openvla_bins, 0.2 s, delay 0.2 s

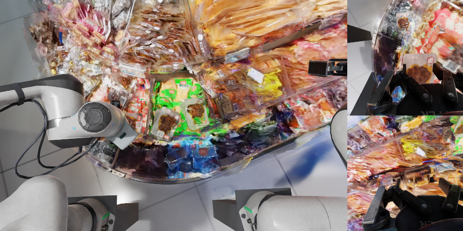R 367 -118 615, -2 -24 97, -100 3 -2, 88. L -189 28 922, -4 7 100, 1 -100 7, 65. Camera 1852, 0 -28 -96

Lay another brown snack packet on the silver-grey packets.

128 128 128 128 128 128 255 128 128 128 128 128 128 187
